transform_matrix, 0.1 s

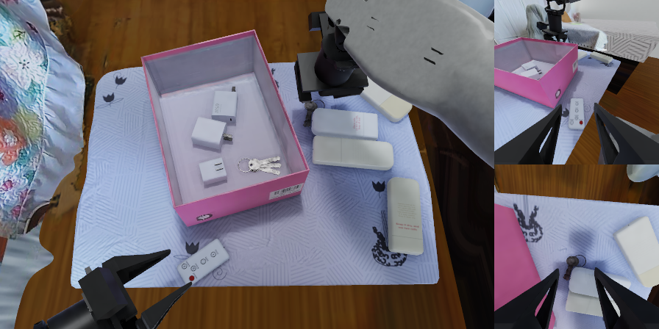R 652 -203 44, 17 0 -99, -5 -100 -1, 57. L 380 72 91, 43 -83 -35, -89 -46 0, 50. Base. Camera 320 -25 551, 39 -5 -92, -16 -99 -1
right matrix: 0.985 -0.054 0.166 0.652 -0.055 -0.998 0.004 -0.203 0.165 -0.013 -0.986 0.044; gripper: 0.057
left matrix: 0.165 -0.887 0.431 0.380 -0.310 -0.461 -0.831 0.072 0.936 0.004 -0.351 0.091; gripper: 0.050
base: 0.000 0.000 0.000

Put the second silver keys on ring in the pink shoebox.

right matrix: 0.990 -0.069 0.126 0.650 -0.069 -0.998 -0.001 -0.200 0.126 -0.008 -0.992 0.038; gripper: 0.058
left matrix: 0.165 -0.888 0.430 0.379 -0.311 -0.460 -0.831 0.072 0.936 0.003 -0.352 0.090; gripper: 0.052
